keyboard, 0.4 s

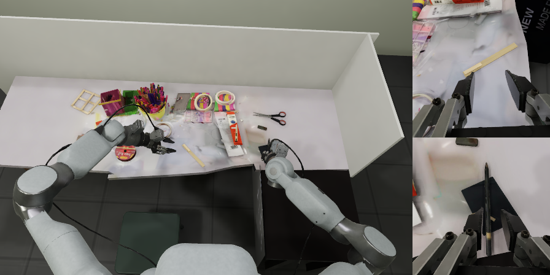R 317 1178 566, 14 81 57, 97 0 -24, 26. L -116 1131 573, 69 71 16, 22 0 -97, 38. Camera 1233, 2 88 48, 100 -2 0

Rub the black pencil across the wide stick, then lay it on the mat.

R> a3 r24 s11
